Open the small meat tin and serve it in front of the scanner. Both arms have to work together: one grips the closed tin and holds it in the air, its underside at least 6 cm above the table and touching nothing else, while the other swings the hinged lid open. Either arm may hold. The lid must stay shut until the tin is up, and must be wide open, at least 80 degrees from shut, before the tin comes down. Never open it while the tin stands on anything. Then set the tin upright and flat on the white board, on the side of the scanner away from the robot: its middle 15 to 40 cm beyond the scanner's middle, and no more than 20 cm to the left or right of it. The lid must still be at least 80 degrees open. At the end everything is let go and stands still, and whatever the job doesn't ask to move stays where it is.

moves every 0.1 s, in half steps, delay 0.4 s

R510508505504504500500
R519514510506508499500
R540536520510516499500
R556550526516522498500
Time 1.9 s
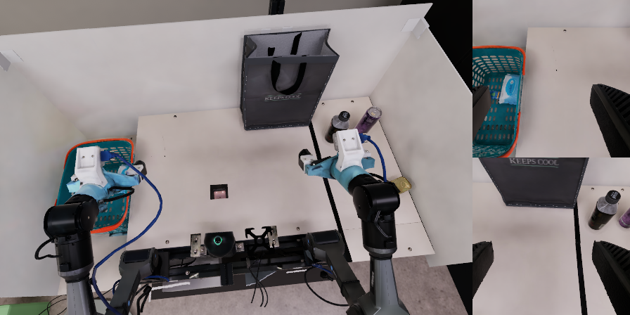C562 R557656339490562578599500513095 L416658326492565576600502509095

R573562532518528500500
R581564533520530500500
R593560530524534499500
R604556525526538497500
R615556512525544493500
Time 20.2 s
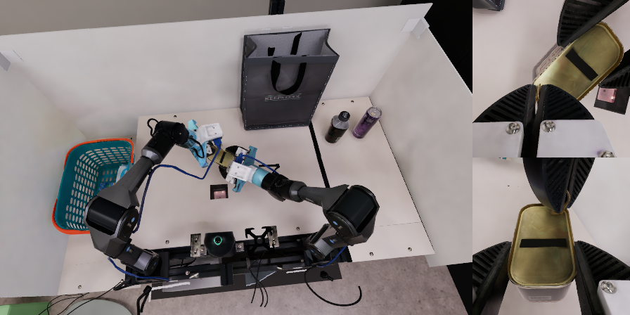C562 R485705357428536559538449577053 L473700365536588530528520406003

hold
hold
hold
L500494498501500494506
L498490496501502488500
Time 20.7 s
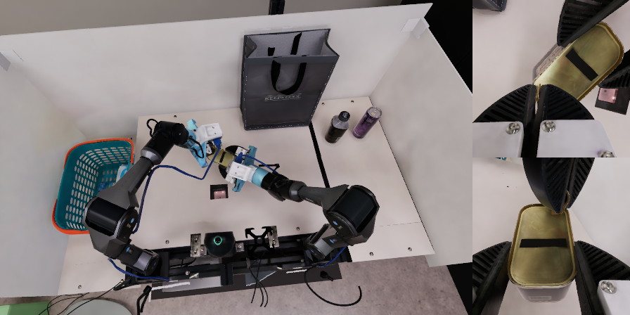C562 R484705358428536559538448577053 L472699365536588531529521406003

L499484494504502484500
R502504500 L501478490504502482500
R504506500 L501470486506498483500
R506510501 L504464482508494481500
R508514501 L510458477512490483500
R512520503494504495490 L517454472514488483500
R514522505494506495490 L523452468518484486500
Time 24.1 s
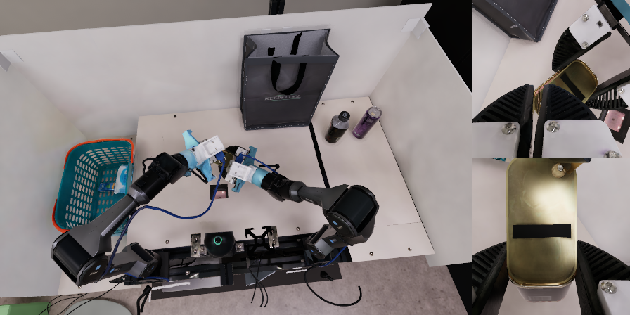C562 R485705358428536560540451578053 L478684356539568561545544422010

R497496490480490514490 L437536487435478465488
R495496487474490519490 L446544494425472452488
R495496487471488523490 L461562504414462441500
R494496485469488525490 L475576509410456436500
R494498485467488525490 L495580506412450436500
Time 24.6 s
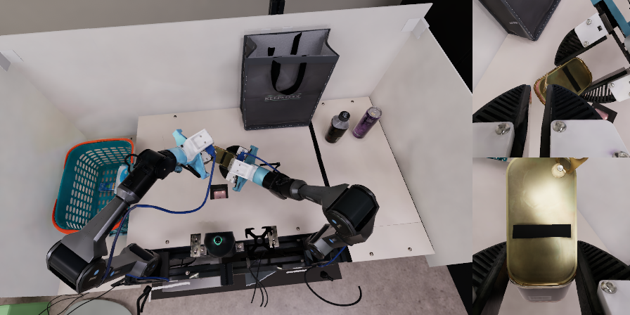C562 R485706358427538557540457581053 L472681354544571555556527421008

R494498483467488523490 L512578501416446439500
R494498485472488521490 L542582484427450450500
R495498485476490518490 L567586471436456459500
R495498489487492511490 L557576476460474478500
R495498491495494506490 L536564484477490492500
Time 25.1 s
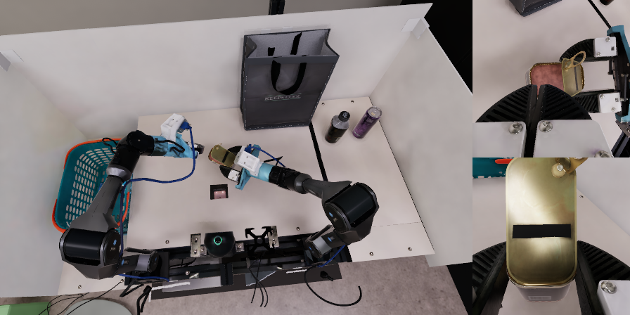C562 R486706356418537544541485590053 L467689357563569535576454454000

R493496491500494504490 L516548486488500499500
R487492487504494504490 L510538483490506501500
R486490484504492502490 L506532479490508501500
R486490484504492502490 L506530479492510501500
R487492487504492502490 L506528479492510501500
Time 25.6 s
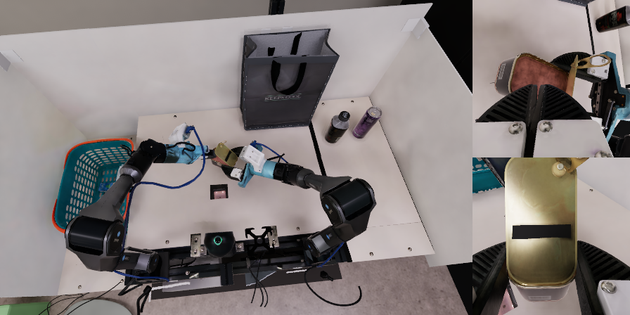C562 R487707357416536539542498591053 L476698356568565534573433485000

R491494489504494500490 L504528478492510501500
R495498493 L504522482494506501500
L501514486496506502500
L501510488496504502500
L501508490
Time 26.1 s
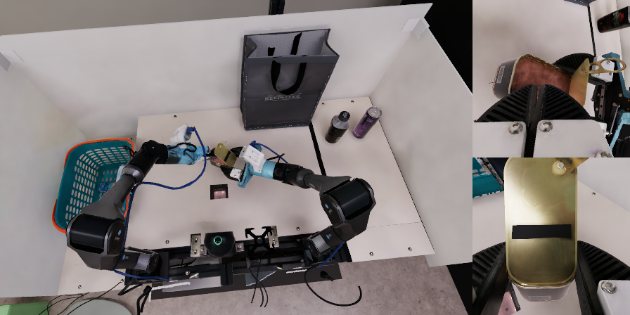C562 R486706355414534538540499592053 L477700356568565534572433486000

L503508490
L503506490
L503506492
L503504492
L503504494
R502496502 L503502494
R502496502 L502502496
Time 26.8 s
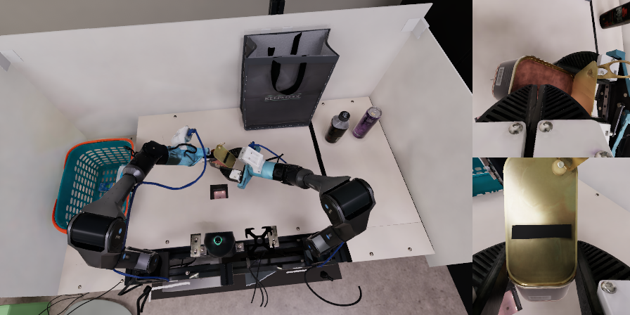C562 R485706354414535537538497592053 L477702355568566532572433485000

R502496504 L502502496
R502496504
R502496504
R502496502 L506496497500502500516
R500496504 L513490495500502500516
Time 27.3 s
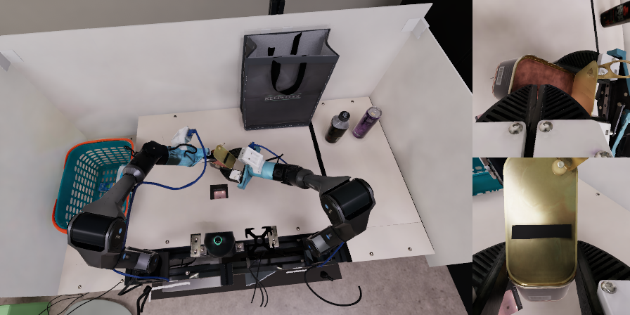C562 R485706354414535536538497593053 L477702354568567531573433486000

R500496502 L517484496500500500528
R498492504 L514480501500498500519
R498490502 L514478503502498500526
R496490502 L512476505502496500519
R496490502 L512474505502496498527
R496490502 L512474505502494498519
R498492502 L512474505502496498526
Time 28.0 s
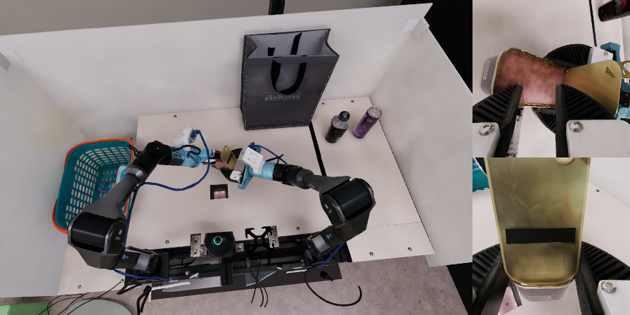C562 R486707354415537537538497592053 L480701352568567529572433484032

R498492502 L511476507502496500518
R498494502 L507480509504496500511
R498494500 L501486510
R498496500 L499488510
L499488510
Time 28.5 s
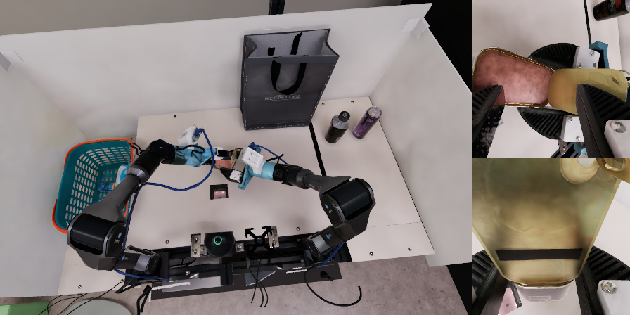C562 R486707354414536537538497592053 L484698352569567528572432485071

L499488510
L491480505
L484474502
L466460494
R502506498 L451450487
R506514499 L443446488
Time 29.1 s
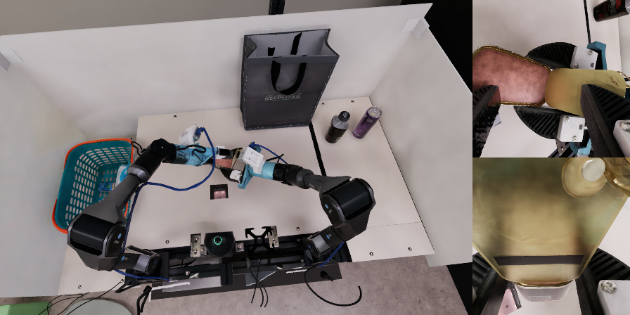C562 R485706355414535537538497592053 L484697351568568529573433486076

R510526497497502492490 L442442496506494499500
R510530497495502491490 L454452513508490499500
R510530497495502491490 L468464521510490499500
R510526497495502491490 L477472526510490499500
R506522497497500494490 L481476526510490499500
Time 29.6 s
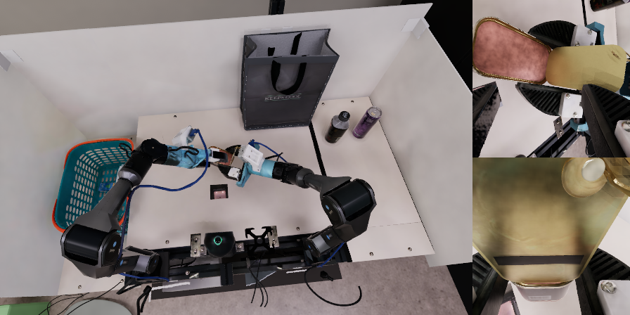C562 R484702355412530537538497593053 L479692345569568524572432485078

R502514496 L481476528510490499500
R500506496 L481476528510490499500
R500504498 L486480523508492499500
R500504498 L490486515506494499500
L495494510
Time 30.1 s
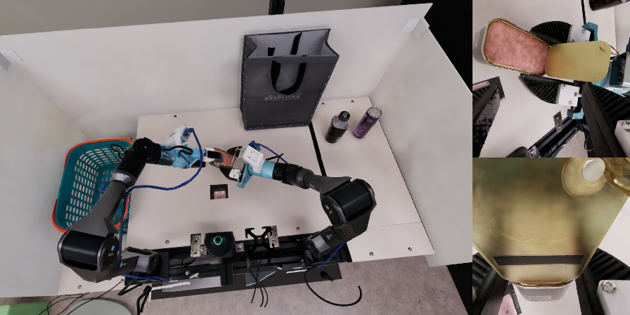C562 R485705355414533537539497592053 L477689345569568524572432485078

L497496508
L499498506
L500500504
hold
hold
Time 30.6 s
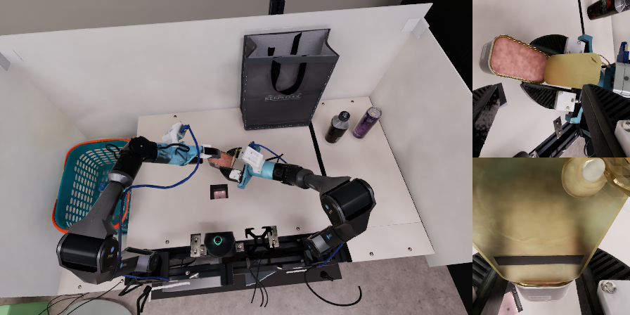C562 R485706354414534537538497592053 L475686347569567528572432485078

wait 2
R500510504498502500490
R501522508496504498490
R503546514494508495490
R504562519494510495490
R504574519496508496490
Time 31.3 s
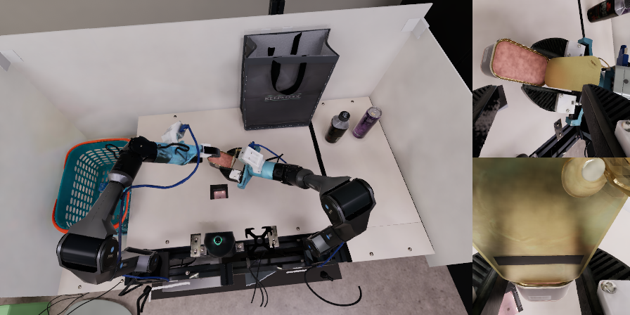C562 R485706354413534536538498592053 L474686348568567529572433485078

R503576514496508496490
R501562510
R499550508
R498534504
R496524502
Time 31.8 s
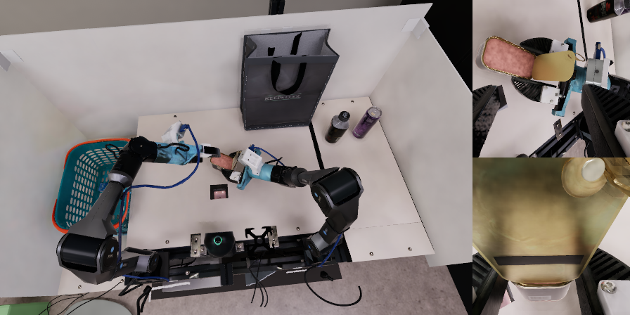C562 R486718357417539539543501590053 L475686348568567529572432485078

R496516500
R496510500
R496508498
R498508498
R498508496
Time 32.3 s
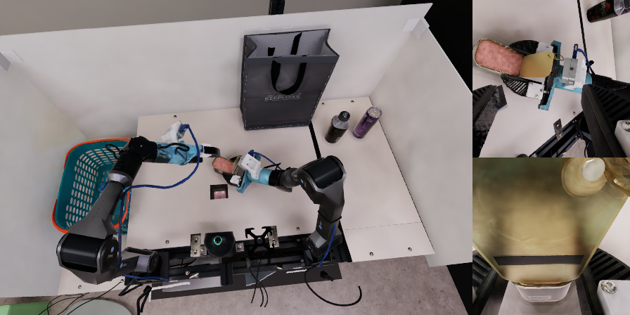C562 R486728358418540540545502590053 L475686348568567529572432485078

R500508496
R500508496
R500506496
R500506496
R500506496
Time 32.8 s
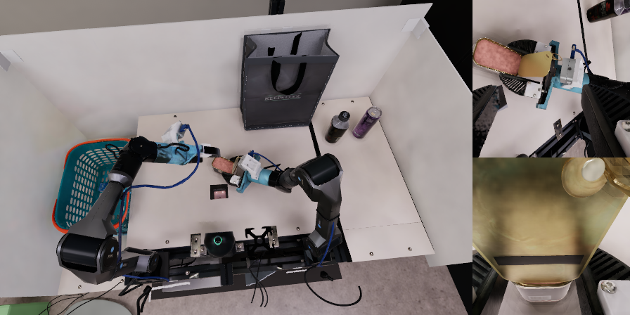C562 R486728359417539541545501590053 L475686348568567529572432485078

R500506496
R500506496
R500506496
R500506496
R502506496
R502506498
R502504498
R502504498
R502504498
R502504498
R502504498
R502504498
R502504498
R500504498
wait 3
R502502500498500500529
R502502500498500500529
R500500498498500498524
R498496502500500500506
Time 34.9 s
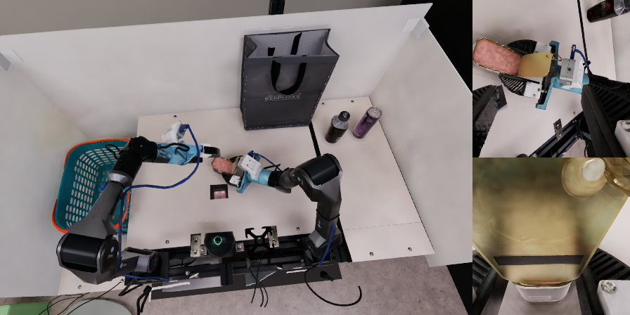C562 R486728359417538541545500590053 L475686348568567529572432485078

R508490499
R519486494
R540476482
R559466476
R565450473506500505500
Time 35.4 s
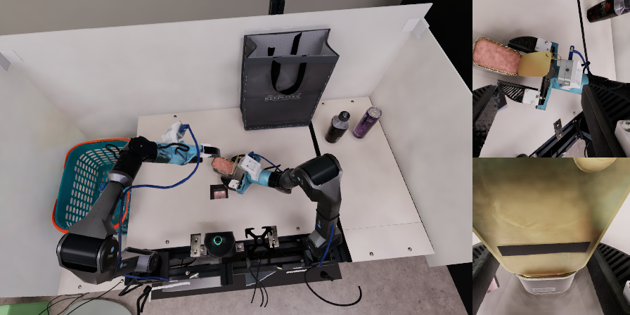C562 R487730358418541540544502590080 L475686348568567529572432485078

R563442470506500505500
R549442477506500505500
R536446484
R521466492
R510482499
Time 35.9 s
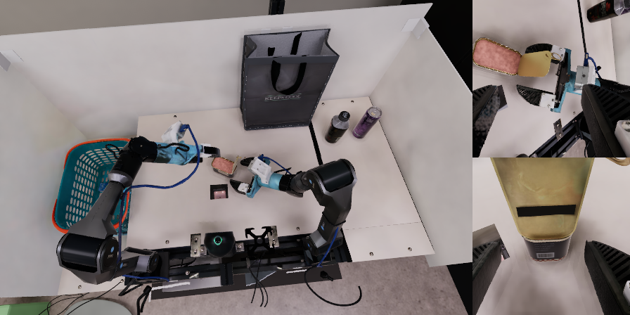C562 R497726353418542540545502589080 L475686348568567529572432485078

R504492502
R504492504
R504492504
R504492504
R502494504
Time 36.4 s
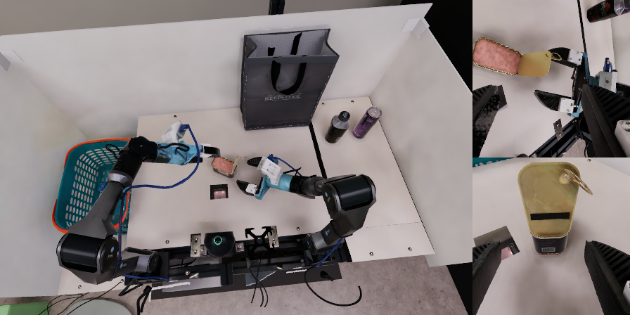C562 R502719349417540540544502590080 L475686348568567529572432485078

R502496502
hold
hold
hold
hold
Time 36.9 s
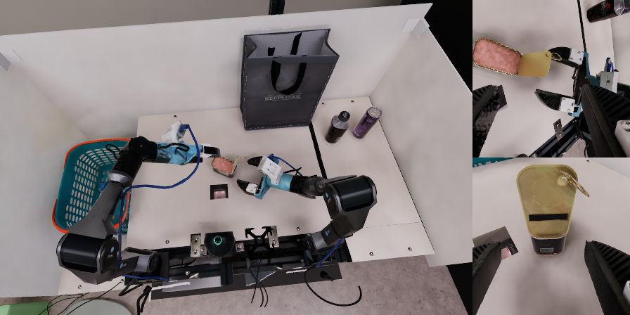C562 R502719350418540541545501590080 L475686348568567529572432485078

hold
hold
hold
hold
hold
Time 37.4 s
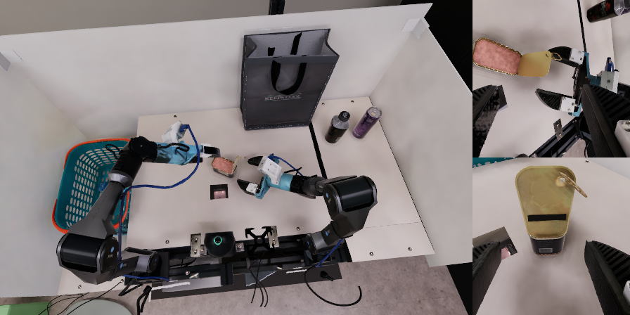C562 R503719350418539541545501589080 L475686348568567529572432485078

hold
hold
hold
hold
hold
